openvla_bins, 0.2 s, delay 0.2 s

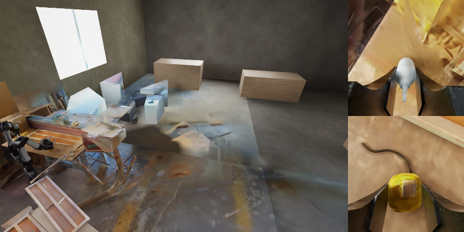R -1673 432 2316, -23 4 97, 97 -9 23, 51. L -2325 289 2542, -22 45 87, 94 -15 32, 27. Camera 1556, 0 -87 -50

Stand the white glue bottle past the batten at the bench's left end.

128 128 129 129 128 127 105 128 129 128 128 127 127 36
